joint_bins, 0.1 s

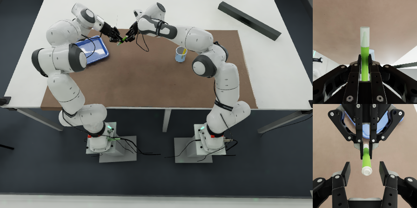R joints 23 37 24 -74 25 139 -61, 589 210 233, 5 70 -71, 100 -8 -1, 55. L joints 6 12 -9 -105 -45 107 -68, 595 251 201, -5 -71 -71, 100 -7 0, 15. Camera -318 -5 1105, 41 0 -91, 0 -100 0

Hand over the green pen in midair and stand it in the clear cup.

128 128 128 128 128 128 128 44 128 128 128 128 128 128 128 0
